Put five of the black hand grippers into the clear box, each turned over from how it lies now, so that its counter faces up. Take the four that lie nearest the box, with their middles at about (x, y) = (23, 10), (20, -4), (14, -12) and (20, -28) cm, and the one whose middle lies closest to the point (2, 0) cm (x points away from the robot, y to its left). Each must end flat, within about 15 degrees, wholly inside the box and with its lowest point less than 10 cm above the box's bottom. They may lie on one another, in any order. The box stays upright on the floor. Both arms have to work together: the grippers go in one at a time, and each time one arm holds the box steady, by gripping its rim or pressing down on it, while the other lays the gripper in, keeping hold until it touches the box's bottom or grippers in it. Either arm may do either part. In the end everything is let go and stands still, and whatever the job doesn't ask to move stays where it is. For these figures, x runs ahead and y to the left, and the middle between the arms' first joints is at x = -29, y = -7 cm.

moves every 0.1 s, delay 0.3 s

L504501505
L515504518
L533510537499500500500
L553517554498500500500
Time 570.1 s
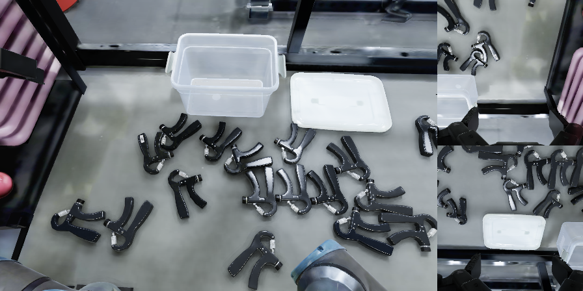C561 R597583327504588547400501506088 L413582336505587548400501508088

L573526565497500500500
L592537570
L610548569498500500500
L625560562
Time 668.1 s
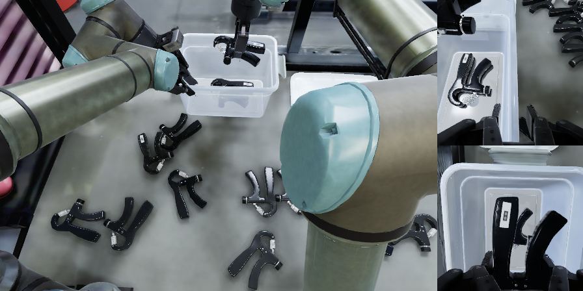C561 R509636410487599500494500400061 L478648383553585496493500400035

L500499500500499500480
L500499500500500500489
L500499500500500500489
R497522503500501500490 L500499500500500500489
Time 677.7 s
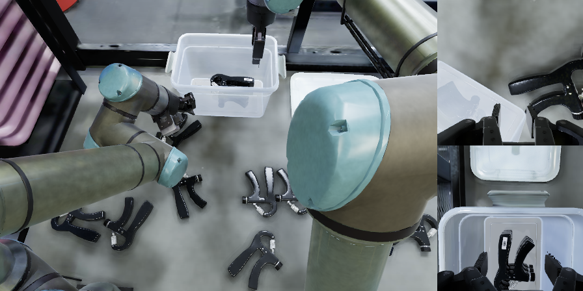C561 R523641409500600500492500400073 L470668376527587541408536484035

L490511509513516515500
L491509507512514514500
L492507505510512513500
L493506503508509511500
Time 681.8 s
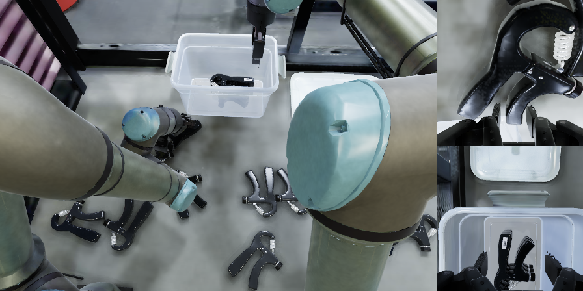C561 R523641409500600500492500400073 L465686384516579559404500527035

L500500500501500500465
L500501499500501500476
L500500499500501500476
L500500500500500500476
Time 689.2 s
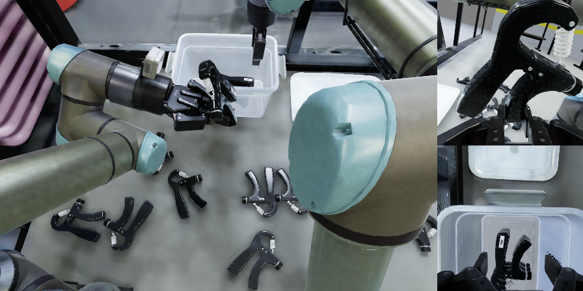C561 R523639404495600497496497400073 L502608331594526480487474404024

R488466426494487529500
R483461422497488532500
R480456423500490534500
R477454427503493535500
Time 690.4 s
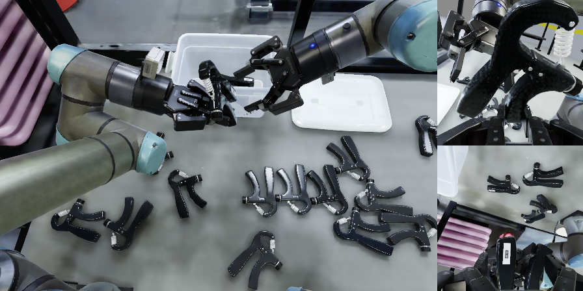C561 R505600340411546495518524405073 L502608331594526480487474404024

R499495497503502503500
hold
hold
hold
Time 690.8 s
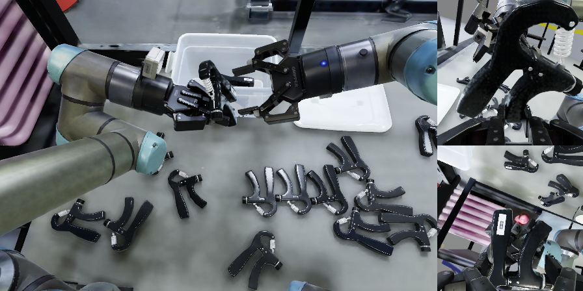C561 R503595336406535503509534406073 L502608331594526480487474404024

hold
R497498501 L503498500
R494496501 L507495500
R492494501500500499500 L509494500
R492494500 L508494500
R493494500 L506496500
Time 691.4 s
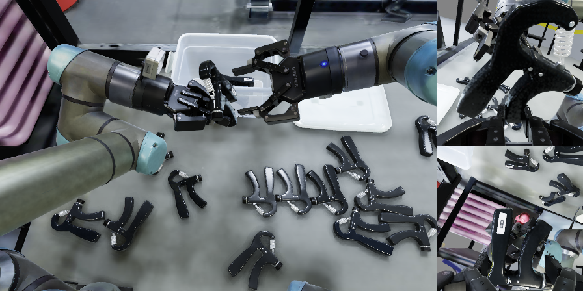C561 R503595336406535503510534406073 L503608331594526480487474404024

R495496500 L505496501
R497497501501500499500 L504497501
R497497500 L503498501
R498498500
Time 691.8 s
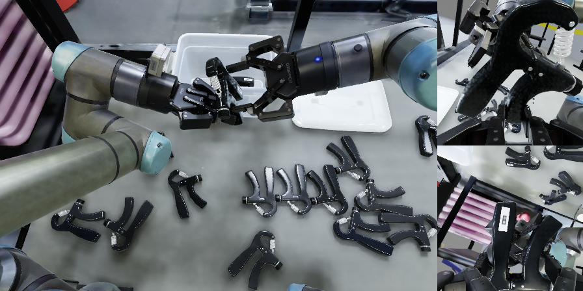C561 R500593336407535503510534406073 L506606331594526480487474404024

hold
hold
hold
R500499500500499500460
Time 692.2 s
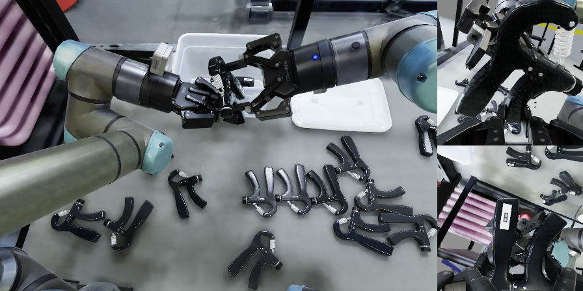C561 R500592337407536503510534407073 L506606331594526480487474404024

R499498500500499500460
R499499499500499500460
R499500499500500500460
R499500499500500500460
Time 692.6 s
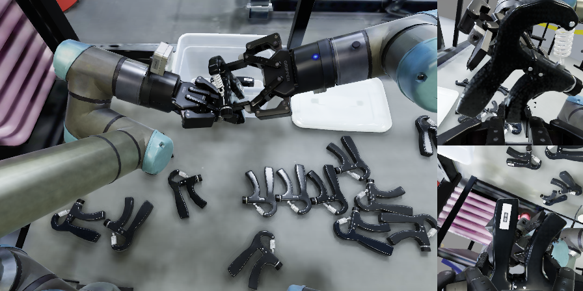C561 R500592337407536503511534407061 L506606331594526480487474404024

R499500499500500500460
hold
L499500500500500500514
R500500499 L499499500500500500511
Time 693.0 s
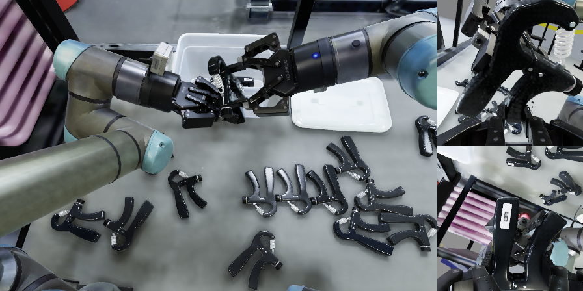C561 R500592337407536503511534407061 L506606331594526480487474404025

R505496499 L494496500500500500511
R510493499 L489493500500500500507
R514490500 L485490500
R514491500 L486490500
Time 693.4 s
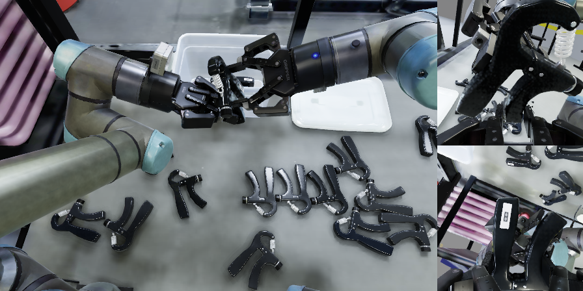C561 R500592336407536502511534407061 L506606331594527480487473404036

R514491500 L486490500
R509494500 L491493500
R504498501 L496496500
hold
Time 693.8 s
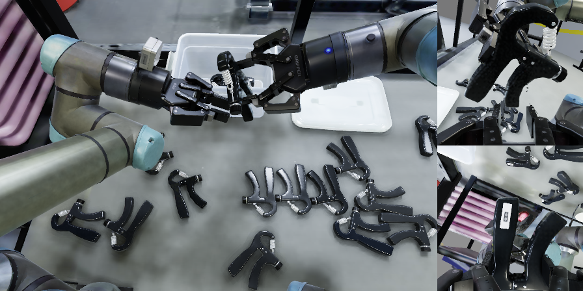C561 R505589336407536502511534407061 L501603331594527480487473405035

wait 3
R501501501499499499490
R501504504497498496490
R502509509494496492490
R503516515492495488490
R506522522490494485490
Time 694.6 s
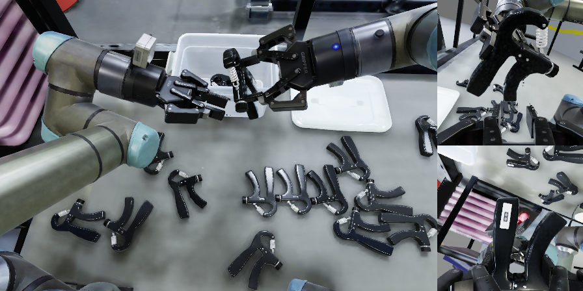C561 R506588337407538501512533406061 L500602331594526480487474404035

R508528529488495481490
R509533538488496477490
R510539546489499473490
R510543555491501471490
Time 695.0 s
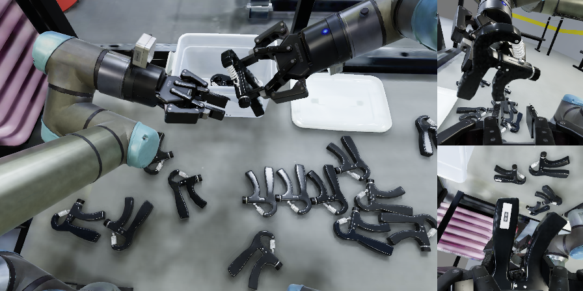C561 R508595344416553490523519405061 L500602331594526480487474404035

R509545563493504470490
R507546569495506470490
R504546572498509471490
R501544573501511473490
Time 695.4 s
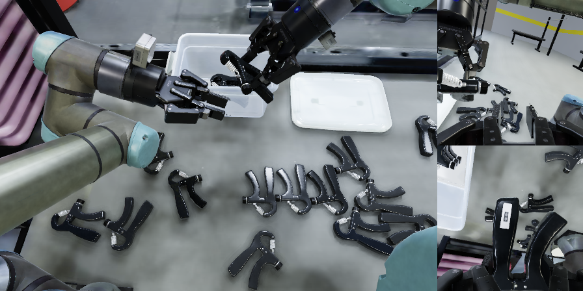C561 R511610363439577482526498403061 L500602331594526480487474404035

R497540571504512475490
R495535566506513478490
R493529557507512482490
R493524547507511486490
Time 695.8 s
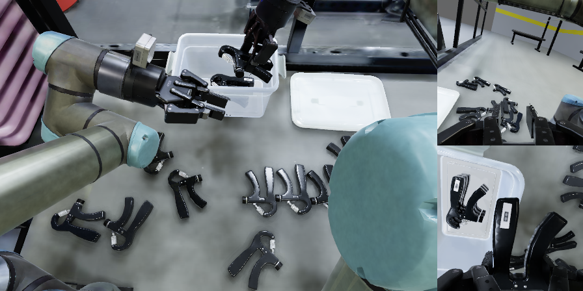C561 R512626389467594488511491401061 L500602331594526480487474404035

R493517536505508490490
R495511522503505493490
R497505510502502497490
R499502502
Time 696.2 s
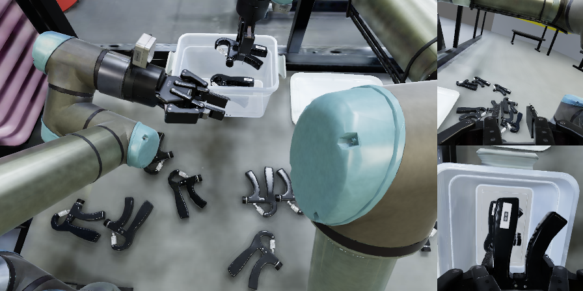C561 R510635407485599499496498400061 L500602331594526480487474404035

hold
R500498500
R501498500
hold
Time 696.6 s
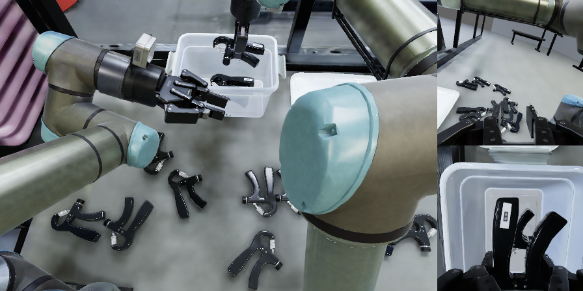C561 R509637410488599501494500400061 L500602331594526480487474404035

hold
hold
hold
hold
L500503506501499502500
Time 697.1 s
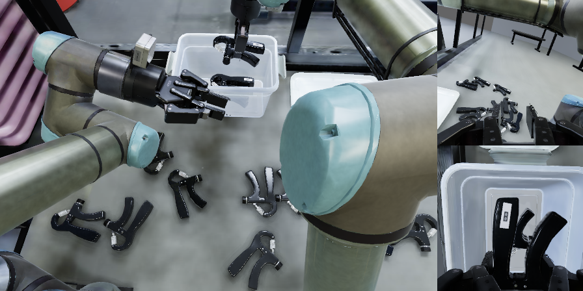C561 R509636410488599501494500400061 L500602331594526480487474404035

L501511522503497505500
L501523545507495511500
L497536565510494516500
L490546577512494521500
L480552580513496525500
L471555577512499528500
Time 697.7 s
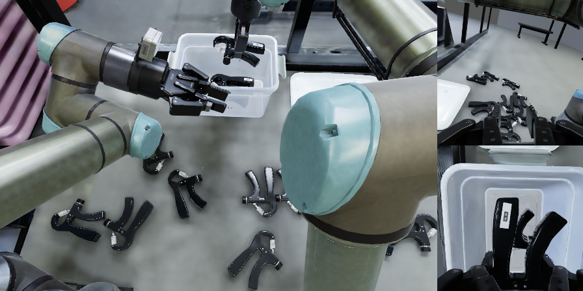C561 R509636410488599501494500400061 L501608344591538486494479402035

L462554568511503529500
L457549557508505528500
L457540544506507525500
L463530532504507520500
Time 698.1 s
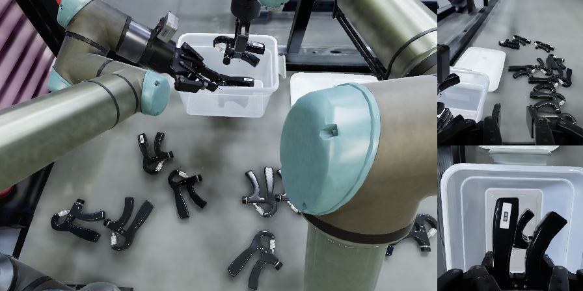C561 R509636410488599501494500400061 L492627371574567496501494400035

L475519519502505512500
L488510508501502505500
L496504502
L499502500
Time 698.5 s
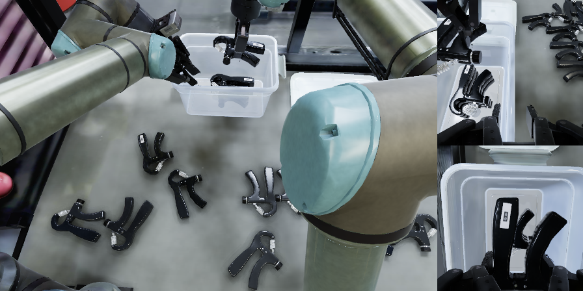C561 R509636410488599501494500400061 L479638384554584496493500400035

hold
hold
L499501500
L499501500
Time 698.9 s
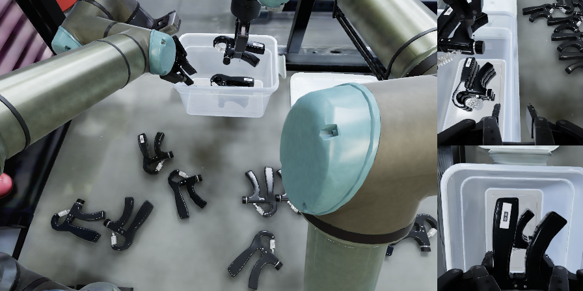C561 R509636410488599501494500400061 L478639385553585496493500400035

hold
L499505499
L499508499
L500510498
L500508499
L500508498
L500507499
L501507498
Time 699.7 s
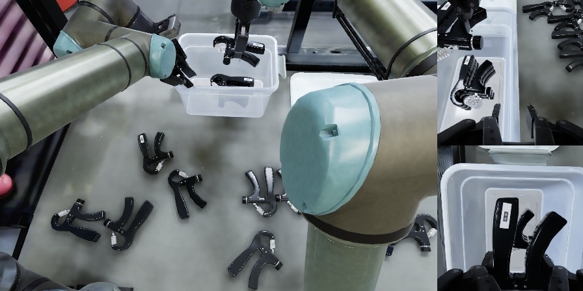C561 R509636410488599501494500400061 L477642384553585496493500400035

L501505499
L501505499
L500504500
L501505500
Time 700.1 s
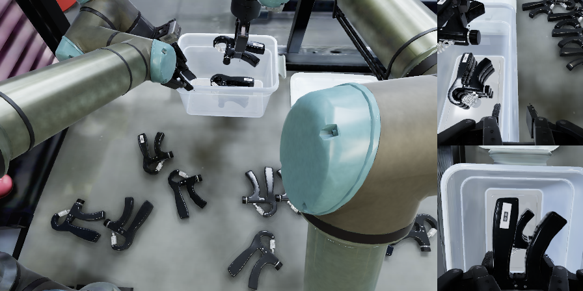C561 R509636410488599501494500400061 L477644384553585496493500400035

L501504500
L501504500
L500503500
L500504500
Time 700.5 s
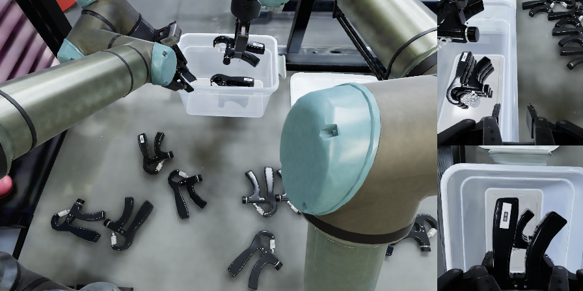C561 R509636410488599501494500400061 L477645384553585496493500400035

L500503500
L501503500
L501503500500500501500
L501504500
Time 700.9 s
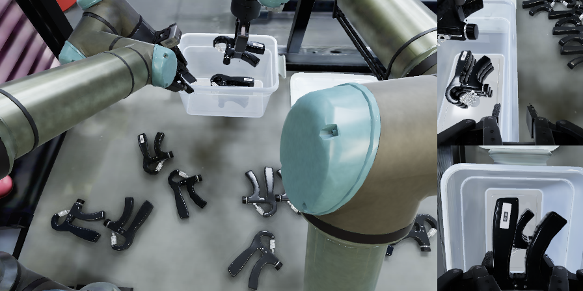C561 R509636410488599501494500400061 L477646384553585496493500400035

L501504500
L500503500
L501503500
L501503500
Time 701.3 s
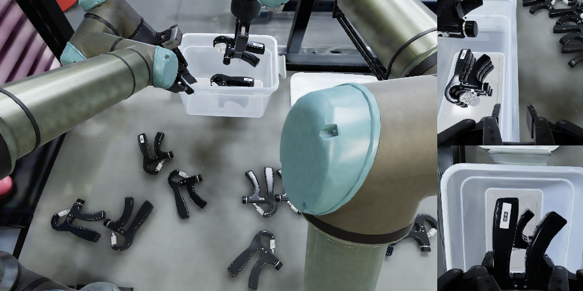C561 R509636410488599501494500400061 L477647384552585496493500400035

L501502500
hold
hold
hold
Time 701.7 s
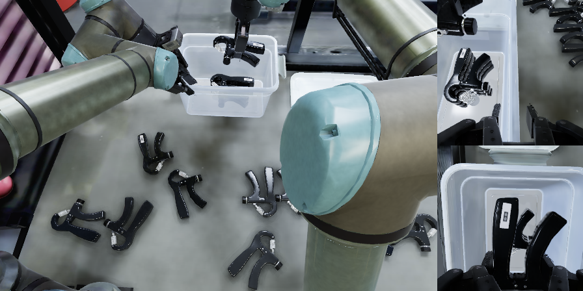C561 R509636410488599501494500400061 L477648384552585496493500400035

L501500499500499500465
L502499499499499499465
L501499499500499499465
L501498500500500499480
L500499500500500500489
